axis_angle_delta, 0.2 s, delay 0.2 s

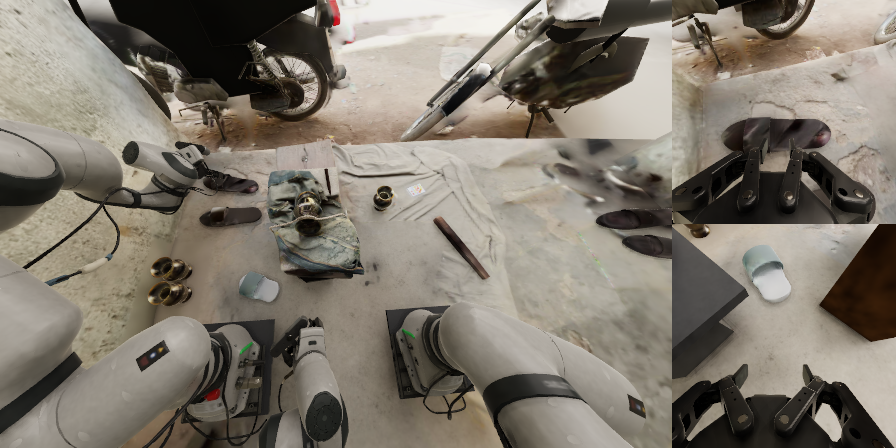R 30 100 87, 33 23 -91, 64 -77 4, 89. L 701 486 125, 46 -17 -87, -28 -96 4, 40. Camera 97 5 864, 40 -7 -91, -7 -100 5

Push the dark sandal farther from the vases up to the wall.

right position: 0.0 0.0 0.0; gripper: 8.9
left position: 1.1 -0.1 -1.3; rotation: -0.32 -0.03 -0.95 2.0
